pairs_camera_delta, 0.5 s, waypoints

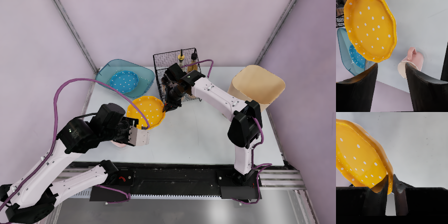R -15 -14 794, -45 32 83, 89 24 39, 7. L -160 66 673, 45 4 89, -13 99 2, 50. Camera 849, -3 -51 -86

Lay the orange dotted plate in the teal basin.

R: position x=+1 y=+0 z=-1 rotation rx=+0.3 ry=+0.0 rz=-0.2 grip=-7 | L: position x=+13 y=-1 z=+20 rotation rx=-1.3 ry=-0.8 rz=+0.3 grip=+1
